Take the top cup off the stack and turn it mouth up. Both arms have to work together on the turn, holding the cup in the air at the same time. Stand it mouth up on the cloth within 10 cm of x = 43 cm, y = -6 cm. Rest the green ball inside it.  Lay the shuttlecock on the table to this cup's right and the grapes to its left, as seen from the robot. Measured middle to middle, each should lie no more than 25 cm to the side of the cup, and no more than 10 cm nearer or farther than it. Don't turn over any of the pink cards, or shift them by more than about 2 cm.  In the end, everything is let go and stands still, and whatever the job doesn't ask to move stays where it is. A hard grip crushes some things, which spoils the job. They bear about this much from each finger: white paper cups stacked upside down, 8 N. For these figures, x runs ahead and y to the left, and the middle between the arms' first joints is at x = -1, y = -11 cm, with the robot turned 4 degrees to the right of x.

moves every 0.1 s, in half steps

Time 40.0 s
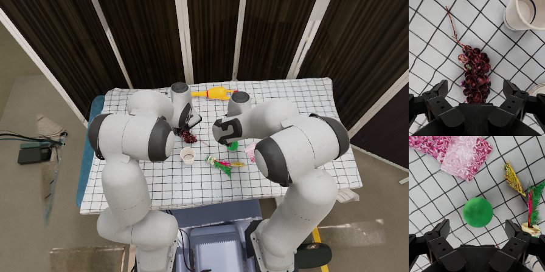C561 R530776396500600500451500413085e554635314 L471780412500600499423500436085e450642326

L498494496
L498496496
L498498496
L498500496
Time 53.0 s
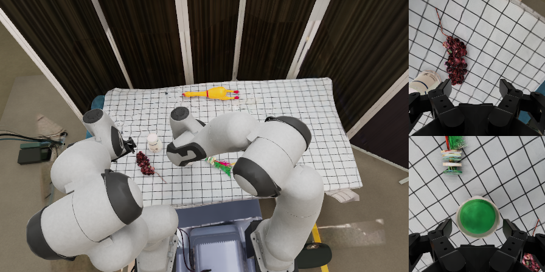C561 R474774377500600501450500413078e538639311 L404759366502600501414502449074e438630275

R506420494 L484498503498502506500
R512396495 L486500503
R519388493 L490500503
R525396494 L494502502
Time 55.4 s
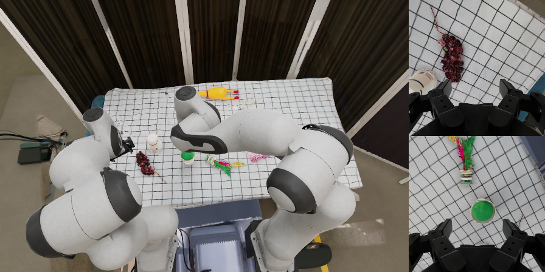C561 R481747377500600500451500413078e555631300 L402759367500600500414500449074e438630276

R496502498
R494504502
R496504502
R496504504
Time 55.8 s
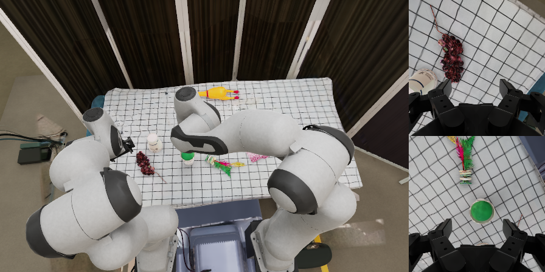C561 R481747377500600500451500413078e555631300 L402759367500600500414500449074e438630276

R496504504
R498504504
R496504504
R496504504
R496504504
R496504504
R496502504
R496500504
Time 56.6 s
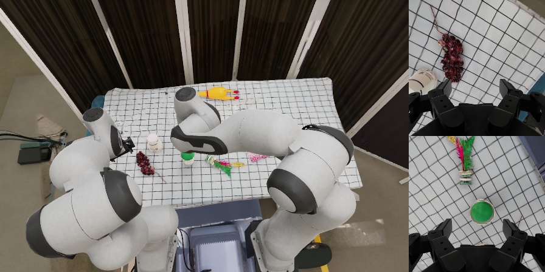C561 R481747377500600500451500413078e555631300 L402759367500600500414500449074e438630276

R496498506
R496498506
R496498504
R498500504
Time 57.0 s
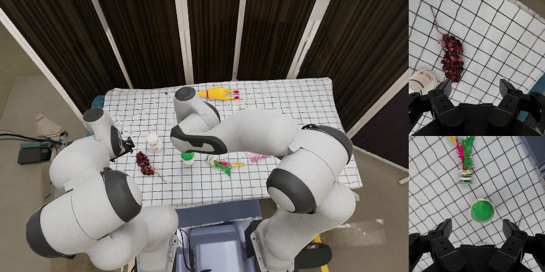C561 R481747377500600500451500413078e555631300 L402759367500600500414500449074e438630276

hold
hold
hold
hold
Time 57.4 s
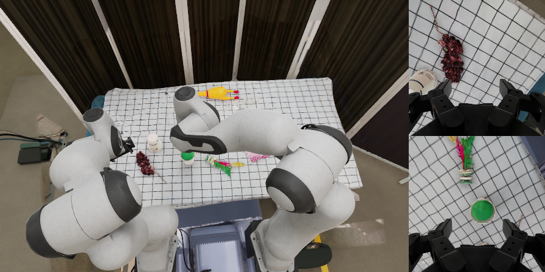C561 R481747377500600500451500413078e555631300 L402759367500600500414500449074e438630276

done
